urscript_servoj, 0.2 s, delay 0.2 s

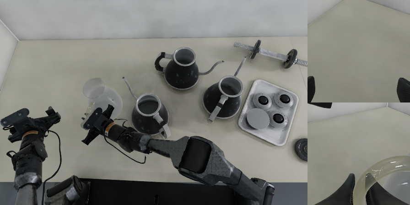R joints 69 135 -91 18 -20 -14, 261 289 113, 44 82 -36, 88 -48 -2, 13. L joints 30 55 -19 -6 3 5, 239 441 180, 71 42 -57, 51 -86 0, 98. Camera 4 -2 869, 40 4 -92, 3 -100 -3
servoj([1.1964, 2.3542, -1.5933, 0.3164, -0.3495, -0.2360]) # right
rq_move(222) # right
servoj([0.5196, 0.9556, -0.3239, -0.0979, 0.0548, 0.0938]) # left
rq_move(4) # left

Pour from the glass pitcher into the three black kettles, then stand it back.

servoj([1.1976, 2.3228, -1.6051, 0.3145, -0.3820, -0.2607]) # right
rq_move(255) # right
rq_move(2) # left
